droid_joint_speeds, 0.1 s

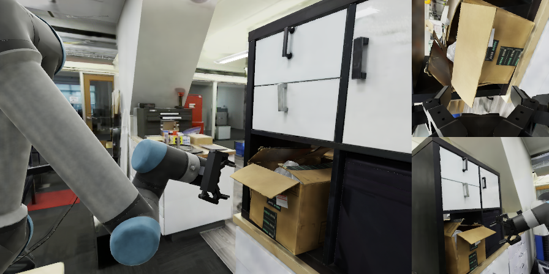R joints -197 -77 133 -211 -67 71, 604 55 260, 91 13 -39, -36 -20 -91, 85. Camera 221 -454 483, 50 85 -14, 86 -50 2

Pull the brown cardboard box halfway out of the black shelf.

[0.06, 0.25, -0.07, -0.44, -0.08, 0.22, 0.00]
